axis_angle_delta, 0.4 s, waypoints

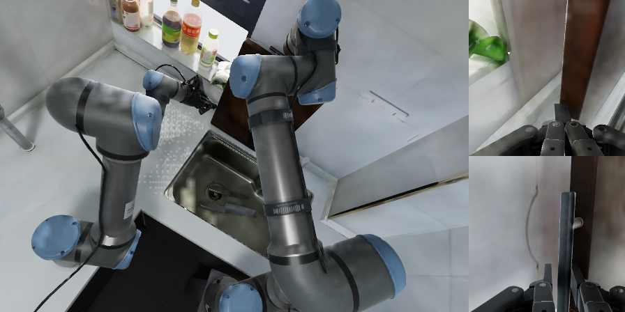R 667 -116 719, 59 -10 -80, -79 11 -60, 19. L 692 55 314, 42 -76 -50, -87 -49 0, 0. Camera 4 0 1210, 48 -11 -87, 31 -91 28

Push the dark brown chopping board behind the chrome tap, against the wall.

right position: -0.5 -2.8 0.0; gripper: 1.9
left position: -0.5 -2.8 -0.2; rotation: 0.03 0.94 -0.34 0.3
